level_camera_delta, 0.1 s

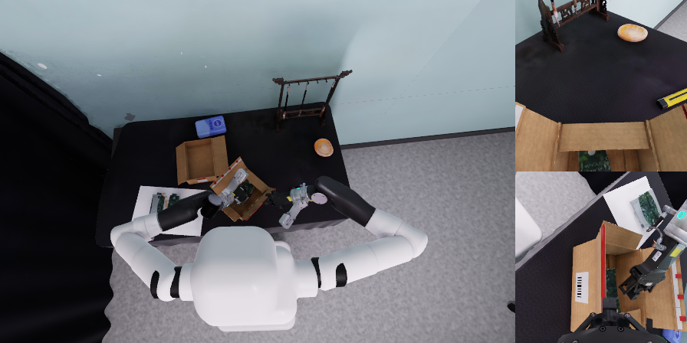R 26 1083 254, -77 63 -2, -55 -65 53, 0. L -73 1144 336, 47 72 51, 73 0 -68, 0. Camera 1264, -1 94 34, 100 1 0

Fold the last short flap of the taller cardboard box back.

R519507494504500500500 L520531514499500500500
